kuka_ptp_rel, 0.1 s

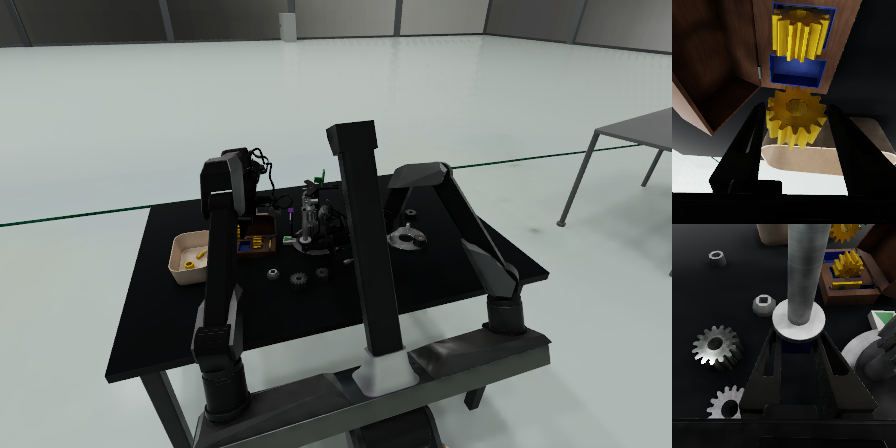R joints 47 114 -54 -51 20 -31, 321 82 80, 25 92 -30, 97 -26 2, 22. L joints -19 119 -134 73 20 84, 452 254 84, 15 18 -97, -98 17 -12, 50. Camera -512 246 680, 81 -25 -53, -29 -96 0

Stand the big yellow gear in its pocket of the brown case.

R: PTP_REL {A1 0.00, A2 0.00, A3 -0.10, A4 -0.04, A5 -0.03, A6 -0.17}
R: GRIP(0.0)
L: PTP_REL {A1 0.19, A2 0.12, A3 0.52, A4 -0.66, A5 -0.03, A6 0.15}
L: GRIP(38.4)
